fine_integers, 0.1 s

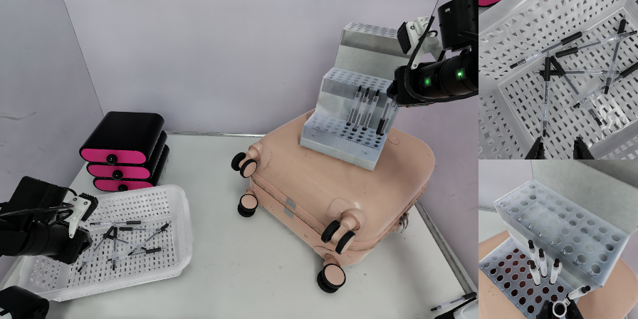R 348 -294 425, 80 10 -59, 16 -99 4, 9. L 176 362 120, 52 -7 -85, -28 -95 -10, 23. Camera -176 8 685, 76 1 -65, 3 -100 2
34850,-29448,42497,-27641,-2496,-14011,879,17644,36201,12035,-29709,4753,-8467,2252

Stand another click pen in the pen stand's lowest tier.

35848,-28112,44112,-26458,-2725,-14846,24,18084,37277,12091,-28702,5510,-8731,2330
